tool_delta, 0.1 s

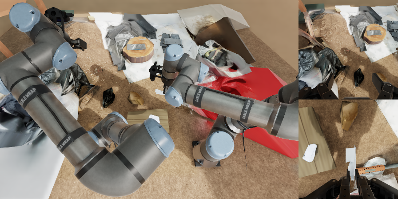R 114 838 511, 0 100 0, 21 -1 98, 15. L -326 586 572, 2 88 48, 100 -2 -1, 88. Camera 1002, 2 88 48, 100 -2 0

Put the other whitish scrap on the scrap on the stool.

R505400510500500512485
